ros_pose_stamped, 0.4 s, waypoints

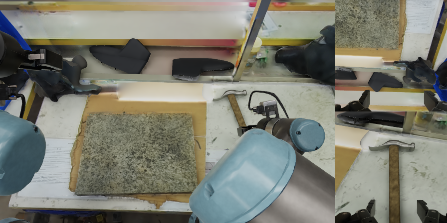R 419 -290 74, 51 8 -86, 19 -98 2, 71. L 375 285 443, 51 -2 -86, 0 100 -2, 87. Camera 10 8 859, 52 -1 -85, -1 -100 0
right_pose: {position: {x: 0.4193, y: -0.2904, z: 0.0744}, orientation: {x: -0.960, y: -0.093, z: -0.265, w: 0.017}}
right_gripper: {position: 0.0708}
left_pose: {position: {x: 0.3750, y: 0.2848, z: 0.4427}, orientation: {x: -0.005, y: 0.964, z: -0.011, w: 0.266}}
left_gripper: {position: 0.0873}

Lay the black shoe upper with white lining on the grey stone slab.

right_pose: {position: {x: 0.4196, y: -0.2908, z: 0.0758}, orientation: {x: -0.959, y: -0.093, z: -0.266, w: 0.019}}
right_gripper: {position: 0.0699}
left_pose: {position: {x: 0.3815, y: 0.2807, z: 0.4424}, orientation: {x: 0.010, y: 0.965, z: -0.007, w: 0.262}}
left_gripper: {position: 0.0874}
